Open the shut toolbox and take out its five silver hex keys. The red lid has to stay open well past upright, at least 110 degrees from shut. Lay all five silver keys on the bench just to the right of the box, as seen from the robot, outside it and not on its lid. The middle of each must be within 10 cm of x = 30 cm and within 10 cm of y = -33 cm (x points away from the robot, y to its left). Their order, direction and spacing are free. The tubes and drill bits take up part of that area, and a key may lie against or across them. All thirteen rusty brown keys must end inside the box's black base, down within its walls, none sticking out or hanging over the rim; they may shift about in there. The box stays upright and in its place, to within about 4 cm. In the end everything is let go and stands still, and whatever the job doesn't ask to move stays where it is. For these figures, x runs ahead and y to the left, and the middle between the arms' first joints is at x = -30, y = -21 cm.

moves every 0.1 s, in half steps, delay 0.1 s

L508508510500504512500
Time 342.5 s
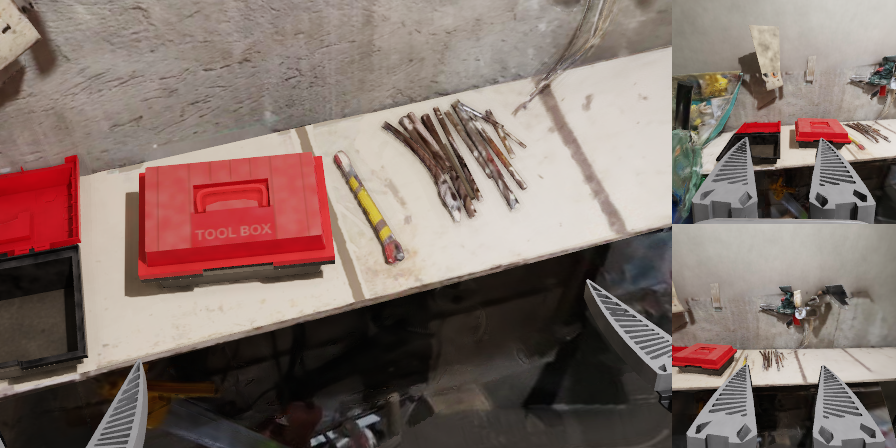C559 R575664336483534593598498518119e583617172 L446667313484535592599501517119e473616152

L517516519498508524500
L530526536499512538487
L540534548499516551487
L549538555498520557484
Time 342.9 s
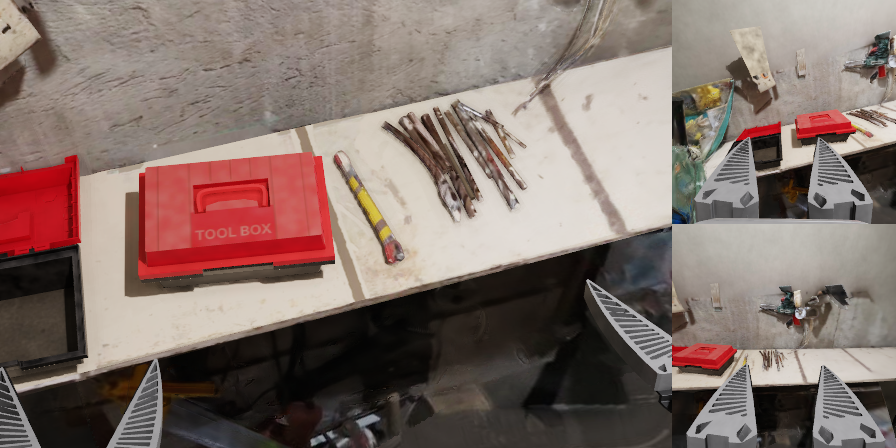C559 R575664336483534593598498518119e583617172 L451673319482532593596528509105e467624156

L547540557498522559490
L545542557498522560485
L545542558500520561490
L545542558500520561485
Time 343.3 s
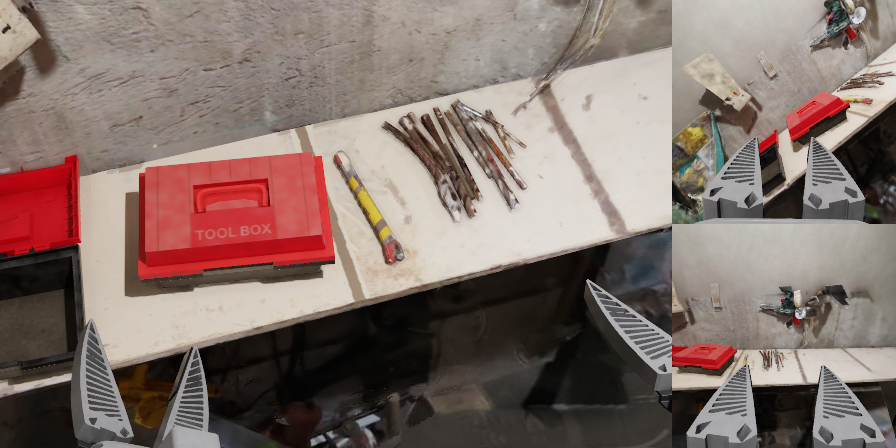C559 R575664336483534593598498518119e583617172 L459681328483527595579562497087e457636166

L543542558498520560490
L541542558499518563486
L541544558500518561491
L537542557498518559486
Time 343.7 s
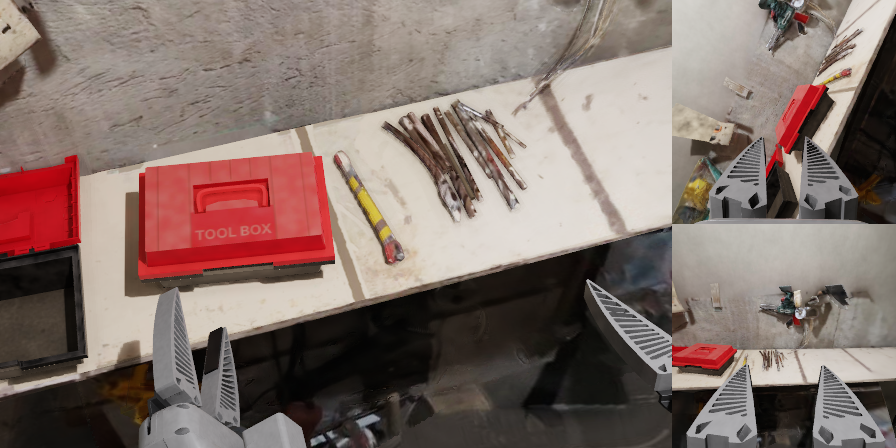C559 R575664336483534593598498518119e583617172 L469689339486521597543589487066e452648181

L537540555498518559491
L527530543498514544491
L519522534498508532500
L509510518499504516500
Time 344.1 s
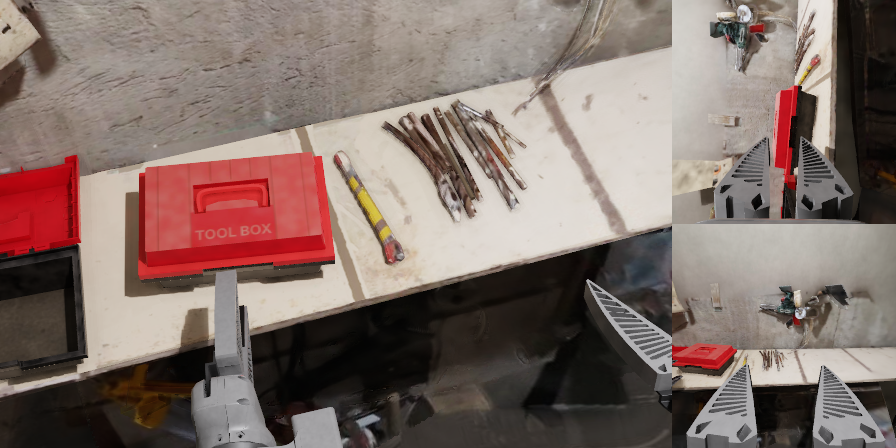C559 R575664336483534593598498518119e583617172 L477697348490518598507598482051e450655193

L501504508
hold
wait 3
L495500515
L493500531
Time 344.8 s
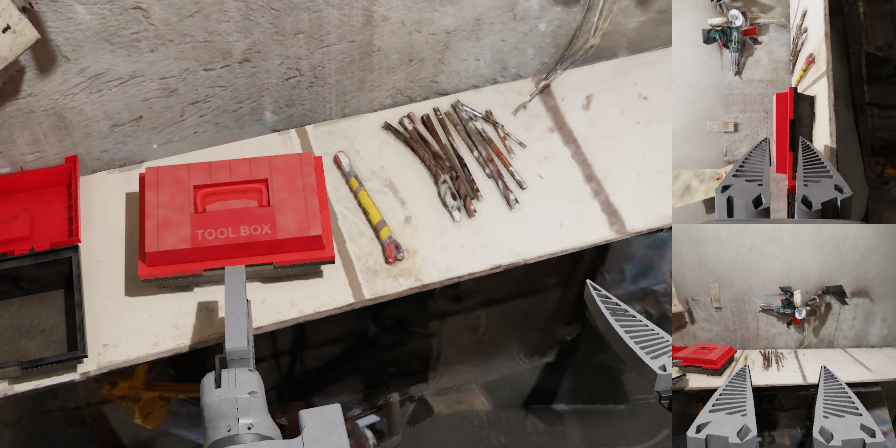C559 R575664336483534593598498518119e583617172 L477697350491518598502598482050e449657197

L493496539
L495494542
L496494534
L497494528
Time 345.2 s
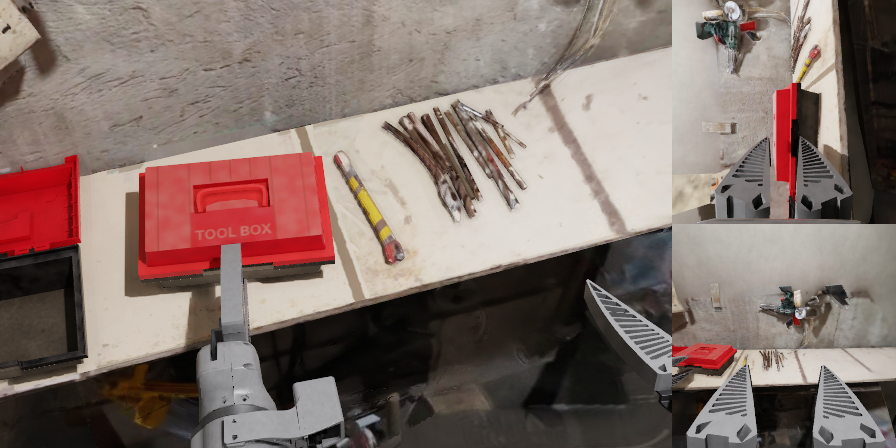C559 R575664336483534593598498518119e583617172 L476697358491518598502598482050e449659202

L499486518
L500478514
L499468516496500499500
L498458522494500501500
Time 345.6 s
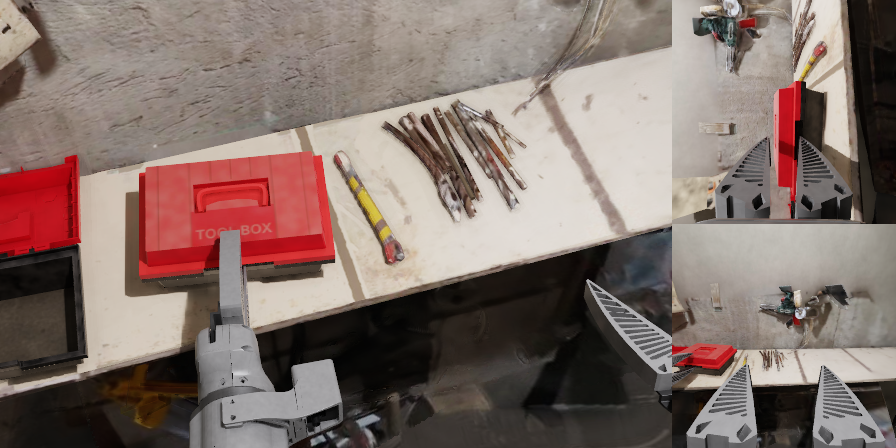C559 R575664336483534593598498518119e583617172 L476696361491522597503598478050e449659205

L494440533490500500500
L492432543486500500500
L490414559482498499500
L490404569476498498500
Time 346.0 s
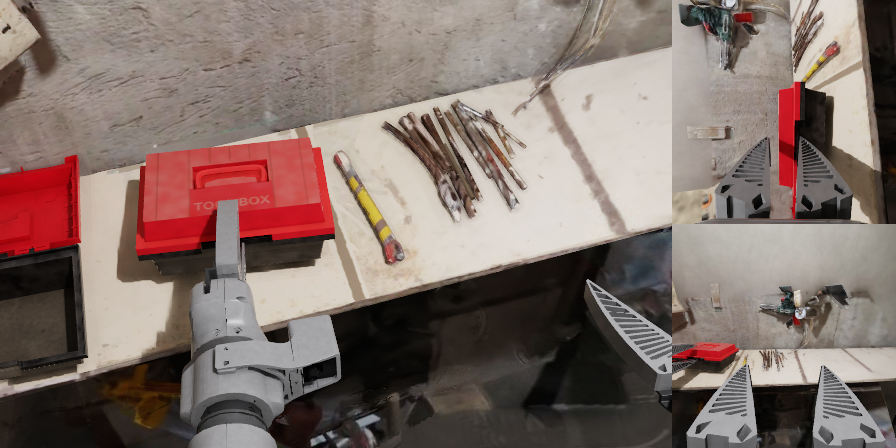C559 R575664336483534593598498518119e583617172 L475689366491533594504594467050e448660211

L492402580480500497500
L493406588486500498500
L492424592494500499500
L490436594498500500500
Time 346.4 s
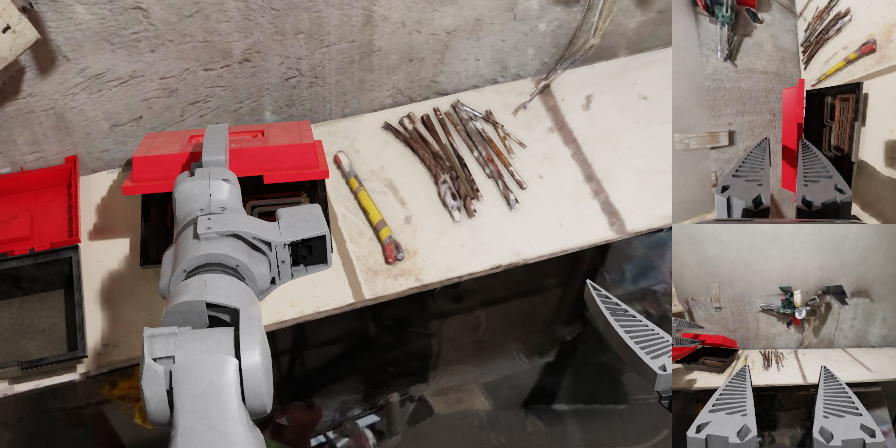C559 R575664336483534593598498518119e583617172 L473673383491548587506588452050e448662236

L492462580
L496470570
L496484556
L497486550
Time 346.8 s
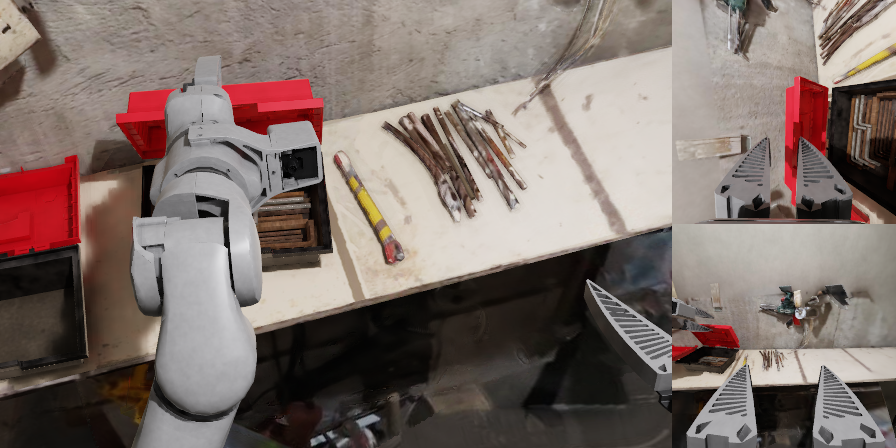C559 R575664336483534593598498518119e583617172 L472669397491549586506587451050e449660250

L490502523496504497500
L485514495491508494500
L478536476477512492500
L477552470467518490500
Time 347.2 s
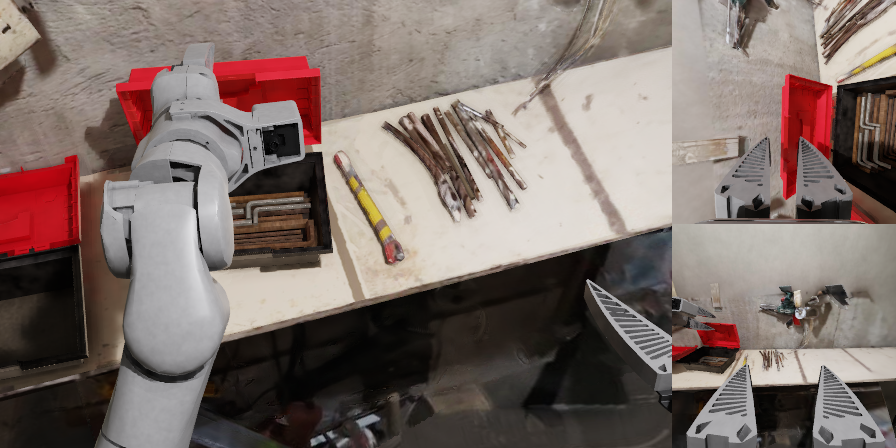C559 R575664336483534593598498518119e583617172 L470672398497555583507583445050e446657254

L475552467461518489500
L478556462457518489500
L482544462452506496495e334320593
L447534464449490512495e357266623
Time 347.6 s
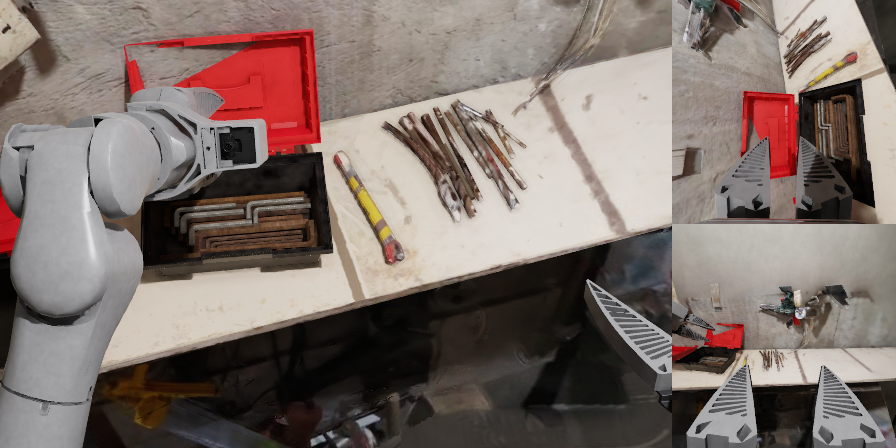C559 R575664336483534593598498518119e583617172 L473686389516577562505562422049e432645261

L416516471448482519493e419262630
L416498479450480520500e477282622
L436488485455482516495e520314609
L455480490459484513500e550344596
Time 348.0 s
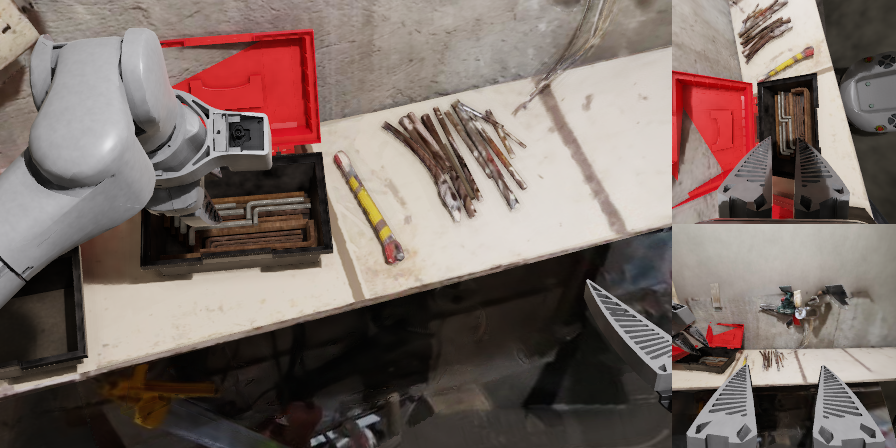C559 R575664336483534593598498518119e583617172 L468699375507596526505526404040e419609283

L476470512476490508500
L491478515485494505500
L502496498489498502500e530464526
L503492509
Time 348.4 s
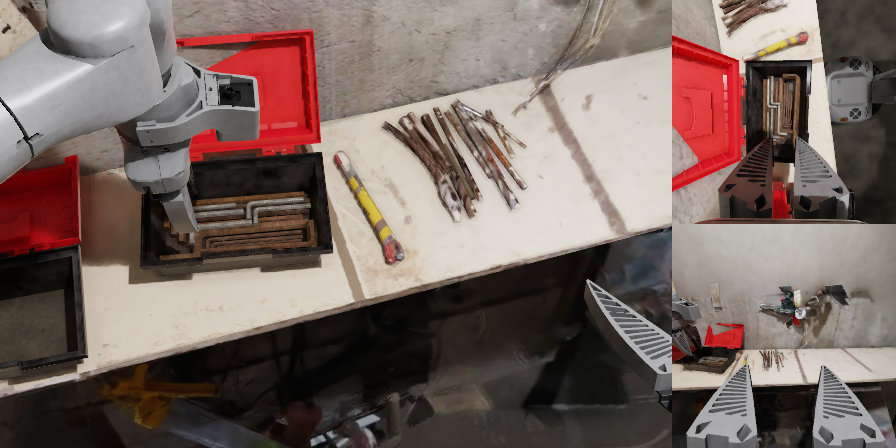C559 R575664336483534593598498518119e583617172 L463697372500600506512506401038e427590296

L501494508
hold
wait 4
L501516516506502501488
L501530531512504502488
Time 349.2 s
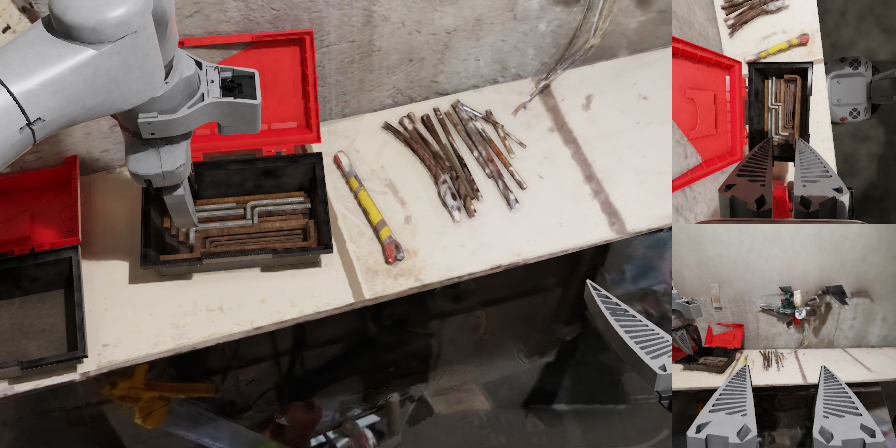C559 R575664336483534593598498518119e583617172 L463697374500600508511507401035e428589296

L499550542518504503480
L499562551522504502486e504526501
L500562533512502500494e513518506
L497550518
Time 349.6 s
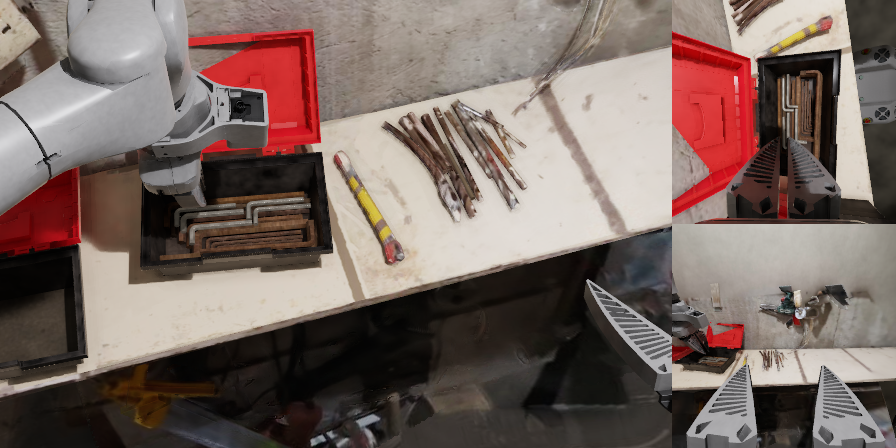C559 R575664336483534593598498518119e583617172 L463707383499598520508520402010e429593297

L500536510
L502532500
L500520500
L500514500
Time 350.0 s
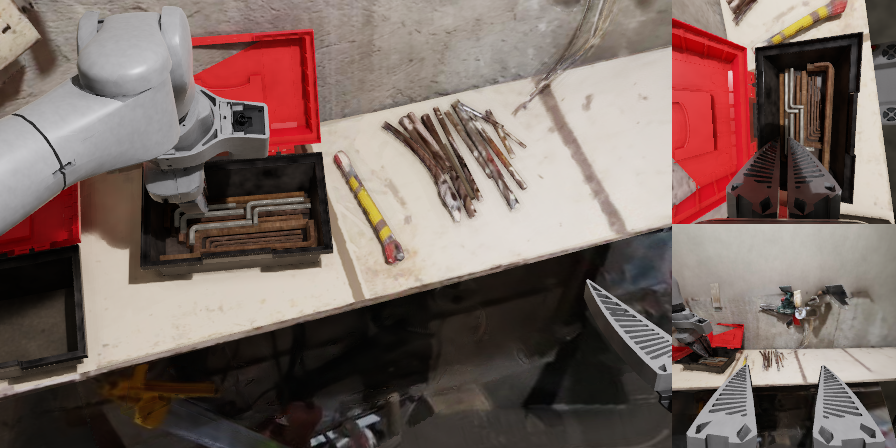C559 R575664336483534593598498518119e583617172 L463713385499598521508521403010e432596298

L500508500
L500506498
L501504496
L499504496
